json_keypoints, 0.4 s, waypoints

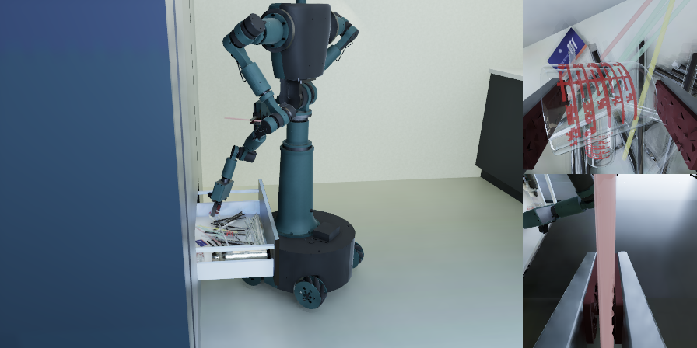R 305 1 419, -28 96 0, -1 0 100, 5. L 214 403 109, 16 31 -94, 39 -89 -23, 49. Base. Camera -985 1768 943, 54 -77 -34, -82 -57 0
{"right": {"points": [338.1, -113.9, 419.2, 305.0, 1.5, 406.6, 304.8, 1.5, 431.5]}, "left": {"points": [194.9, 366.1, 221.2, 227.8, 372.2, 100.9, 201.1, 434.0, 116.6]}, "base": [0.0, 0.0, 0.000]}

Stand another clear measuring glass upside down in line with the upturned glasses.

{"right": {"points": [338.0, -113.8, 419.4, 304.9, 1.5, 407.7, 304.7, 1.6, 430.2]}, "left": {"points": [128.6, 462.3, 215.0, 136.5, 448.4, 91.9, 138.8, 511.7, 101.5]}}
